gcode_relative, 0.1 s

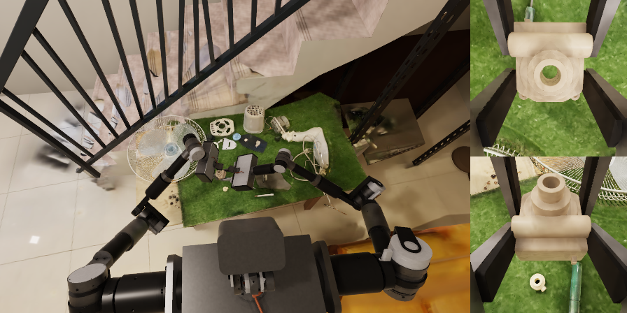R 451 55 148, 22 76 -61, 96 -27 1, 39. L 460 85 150, -6 -26 -96, -97 26 -1, 39. Camera -5 19 1209, 46 -2 -89, -8 -100 -2

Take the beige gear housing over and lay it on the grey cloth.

T1 G91 G1 X0.0 Y0.0 Z0.0 A0.0 B0.0 C0.0 S33.1
T2 G91 G1 X-1.4 Y-2.3 Z0.9 A-0.2 B0.1 C-0.3 S58.4
